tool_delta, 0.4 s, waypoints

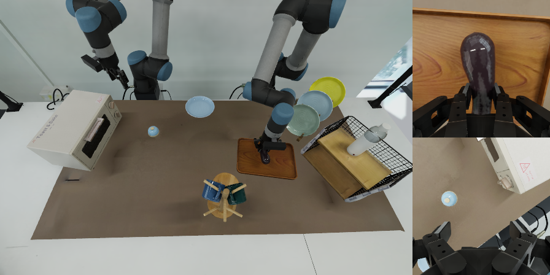R -391 591 696, 0 100 4, -78 -3 62, 85. L 308 826 484, 1 100 0, -100 1 6, 30. Camera 901, 2 83 56, 100 -2 0

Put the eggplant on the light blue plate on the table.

L500500504500500500470
